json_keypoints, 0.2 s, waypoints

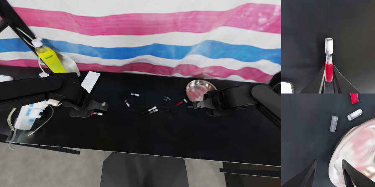R 449 -282 28, 26 3 -97, 96 9 26, 46. L 430 252 19, 0 0 -100, -99 13 0, 13. Base. Camera 219 23 556, 50 0 -87, -1 -100 0
{"right": {"points": [418.6, -285.7, 143.5, 417.4, -285.0, 19.0, 481.3, -278.7, 36.1]}, "left": {"points": [429.1, 252.1, 139.2, 413.3, 254.0, 19.1, 445.7, 249.8, 19.2]}, "base": [0.0, 0.0, 0.000]}

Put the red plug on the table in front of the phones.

{"right": {"points": [418.7, -285.7, 143.5, 438.5, -282.9, 24.6, 460.1, -280.8, 30.4]}, "left": {"points": [429.1, 252.1, 139.2, 407.3, 254.8, 19.1, 451.7, 249.0, 19.3]}, "base": [0.0, 0.0, 0.001]}
